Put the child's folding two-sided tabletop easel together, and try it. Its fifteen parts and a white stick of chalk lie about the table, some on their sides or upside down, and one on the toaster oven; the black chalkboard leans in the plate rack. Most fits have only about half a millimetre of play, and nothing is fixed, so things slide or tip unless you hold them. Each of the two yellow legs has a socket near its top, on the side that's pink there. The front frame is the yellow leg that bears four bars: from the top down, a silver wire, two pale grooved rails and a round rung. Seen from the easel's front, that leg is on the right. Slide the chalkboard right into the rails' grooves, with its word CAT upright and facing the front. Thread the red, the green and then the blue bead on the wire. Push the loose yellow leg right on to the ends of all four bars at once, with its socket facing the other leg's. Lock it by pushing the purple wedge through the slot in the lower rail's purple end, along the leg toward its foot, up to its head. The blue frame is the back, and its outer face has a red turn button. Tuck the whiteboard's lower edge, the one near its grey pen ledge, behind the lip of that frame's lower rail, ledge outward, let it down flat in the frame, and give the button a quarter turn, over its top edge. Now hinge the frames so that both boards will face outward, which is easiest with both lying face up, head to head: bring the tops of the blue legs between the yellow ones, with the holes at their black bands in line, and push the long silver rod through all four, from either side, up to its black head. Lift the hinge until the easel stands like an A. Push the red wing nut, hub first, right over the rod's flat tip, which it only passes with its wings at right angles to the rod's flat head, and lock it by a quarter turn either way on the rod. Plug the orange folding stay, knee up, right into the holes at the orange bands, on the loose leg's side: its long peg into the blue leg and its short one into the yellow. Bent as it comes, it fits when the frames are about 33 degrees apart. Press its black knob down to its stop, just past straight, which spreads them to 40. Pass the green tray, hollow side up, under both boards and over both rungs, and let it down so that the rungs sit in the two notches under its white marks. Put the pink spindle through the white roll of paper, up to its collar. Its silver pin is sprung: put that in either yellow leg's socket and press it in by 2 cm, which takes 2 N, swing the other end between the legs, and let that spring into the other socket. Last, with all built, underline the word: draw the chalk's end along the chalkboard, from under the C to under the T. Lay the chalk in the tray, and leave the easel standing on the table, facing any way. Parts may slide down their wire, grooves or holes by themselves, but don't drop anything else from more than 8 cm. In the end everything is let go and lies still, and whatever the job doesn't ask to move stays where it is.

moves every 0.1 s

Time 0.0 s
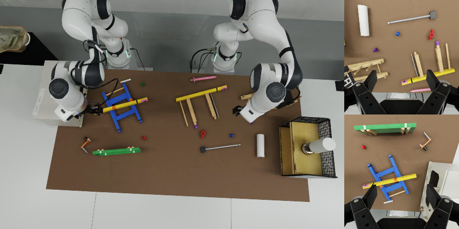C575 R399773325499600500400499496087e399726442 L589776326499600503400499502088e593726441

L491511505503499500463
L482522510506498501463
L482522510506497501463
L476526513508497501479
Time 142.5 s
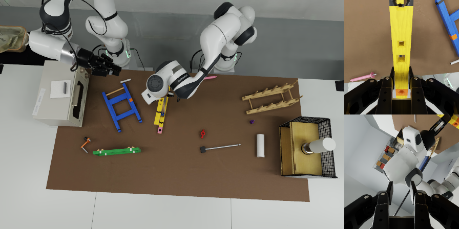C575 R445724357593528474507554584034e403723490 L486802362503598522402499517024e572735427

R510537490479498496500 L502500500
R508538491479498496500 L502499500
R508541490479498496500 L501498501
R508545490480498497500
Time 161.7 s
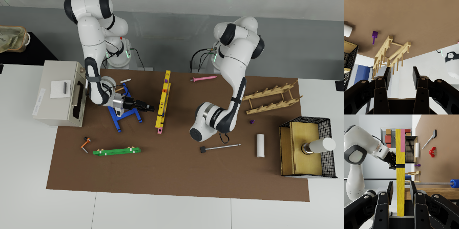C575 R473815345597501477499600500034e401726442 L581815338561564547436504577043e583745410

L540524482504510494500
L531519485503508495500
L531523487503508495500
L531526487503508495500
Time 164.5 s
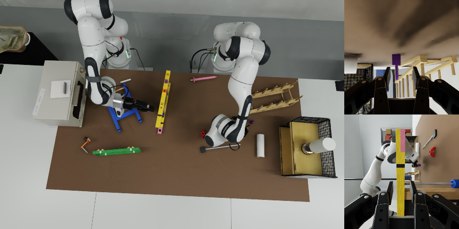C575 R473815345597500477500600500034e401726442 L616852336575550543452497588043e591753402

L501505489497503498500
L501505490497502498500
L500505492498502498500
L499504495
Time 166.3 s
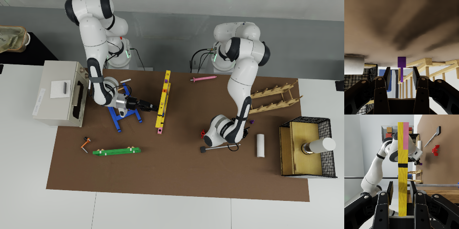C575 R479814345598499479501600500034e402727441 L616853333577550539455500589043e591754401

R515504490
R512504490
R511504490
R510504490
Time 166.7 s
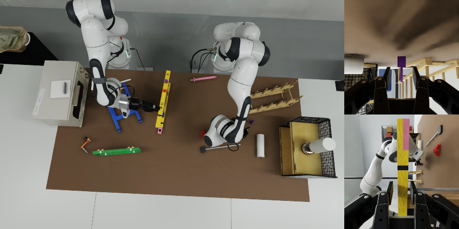C575 R482814344598499479501600500034e403727440 L616853333577550539455500589043e591754401

R510504490
R508504491
R506504492
R504504493
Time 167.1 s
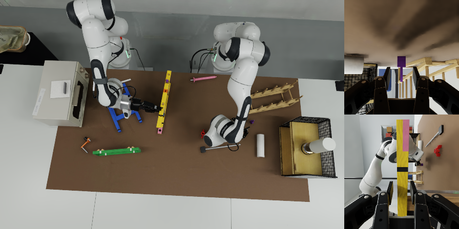C575 R484814344598499479501600500034e404728439 L616853333577550539455500589043e591754401

R503504493
R502503495
R501502497
R500501498
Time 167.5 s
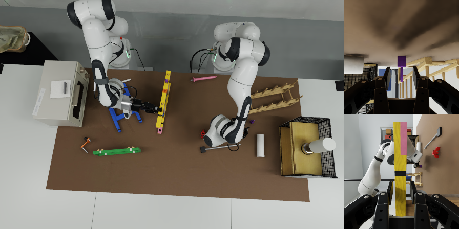C575 R485815342597500477500600500034e404728439 L616853333577550539455500589043e591754401

hold
hold
R500500500500500500466
R500500500500500500466
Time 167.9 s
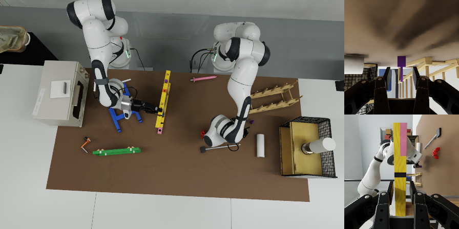C575 R485815342597500477500600500026e404728439 L616853333577550539455500589043e591754401

R500500500500500500467
R499502501500500500481
R499502501500500500481
R499502501500500500481
R499502501
R499502501
R499502501
R499502501
R499502501
R499502501
R499502501
R499502501
R499502501
R499502501
R499502501
R499502501
R499502501
R499502501
R499502501
R499502501
R499502501
R499502501 L507505503500499500500
R499502501 L513509506500498500500
R499502501 L518512509500497500500
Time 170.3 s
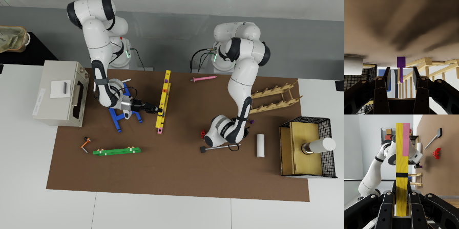C575 R485814342597500477500600500019e404728438 L617854333577550540454499589043e592754401

R499502501 L519513510500497500500
R499502501 L518512510
R499502501 L514511508
R499502501 L511510507
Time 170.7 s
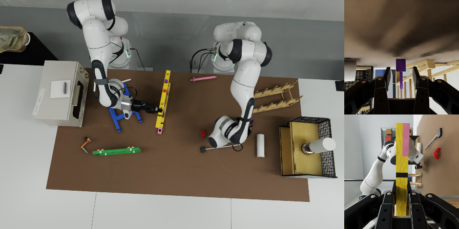C575 R485814342597500477500600500019e404728438 L622856336575549544451497587043e594755400

R500502501 L510510505497500500500
R499502501 L510510505497501500500
R500502501 L511510505496501500500
R500502501 L510509504496501500500
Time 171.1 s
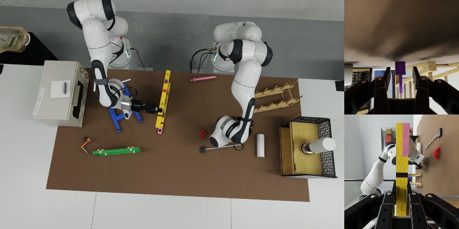C575 R485814342597500477500600500019e404728438 L623858337575549545450497587043e595755400

R500502501 L508507503496501500500
R499502501 L506504502496501500500
R500502501 L505503501496501500500
R500502501 L505503501497501500500
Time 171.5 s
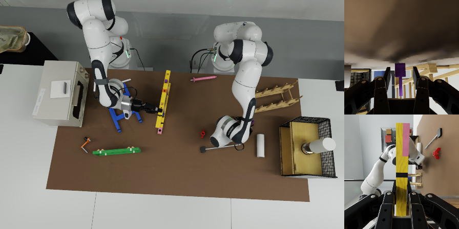C575 R485814342597500477500600500019e404728438 L624859338575549545450497587043e595755400

R500502501 L505503501497501500500
R499502501 L504502501497501499500
R499502501 L503499502
R499502501 L502497501
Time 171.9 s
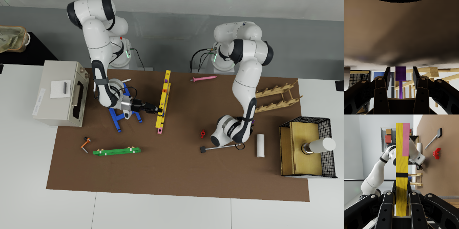C575 R485814342597500477500600500019e404728438 L625860338575550544450499587043e595754400

R499502501 L501497500
R499502501 L501497499
R499502501 L501499499
R500502501
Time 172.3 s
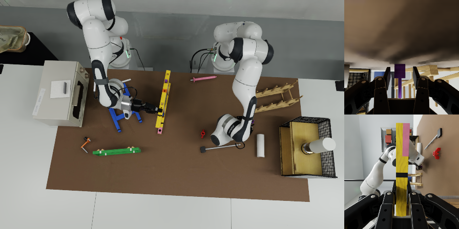C575 R485814342597500477500600500019e404728438 L625859338575550543450500587043e595753401

R499502501 L501501498
R500502501 L501501498
R499502501 L500501498
R499502501
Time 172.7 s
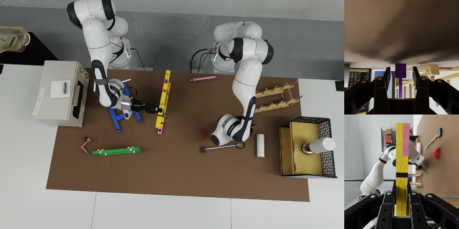C575 R485814342597500477500600500019e404728438 L625859338576550543451500587043e595753401

R500502501
R499502501
R500502501
R500502501
R499502501 L500501499500500500460
R500502501 L500501499500500500460
R500502501 L500501499500500500460
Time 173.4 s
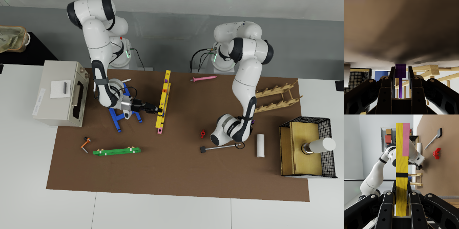C575 R485814342597500477500600500019e404728438 L625859338576550542451500587026e595753401

R500502501 L500501499500500500474
R500502501 L500501499500500501481
R499502501 L500501499500500501481
R500502501 L500501499500500501481
R500502501
R500502501
R499502501
R500502501
R500502501
R500502501
R500502501
R500502501
R500502501
R500502501
R500502501
